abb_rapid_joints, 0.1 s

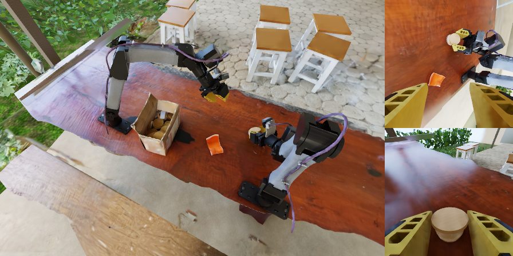R joints 1 101 15 52 -50 -26, 295 -265 37, 51 78 -36, 83 -55 -2, 50. L joints -55 116 109 -45 22 -53, 249 -66 198, 1 -67 -75, -17 -74 66, 60. Camera -294 -230 781, 49 27 -83, 49 -87 0
T_ROB_R: MoveAbsJ [1.5,101.0,15.5,51.8,-50.3,-26.1], vmax, fine, tool0;
T_ROB_R: g_MoveTo 50.0;
T_ROB_L: MoveAbsJ [-54.9,116.5,108.5,-45.4,21.9,-52.9], vmax, fine, tool0;
T_ROB_L: g_MoveTo 60.2;

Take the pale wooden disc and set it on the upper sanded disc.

T_ROB_R: MoveAbsJ [1.3,102.8,15.7,53.9,-50.5,-26.4], vmax, fine, tool0;
T_ROB_R: g_MoveTo 45.9;
T_ROB_L: g_MoveTo 59.9;
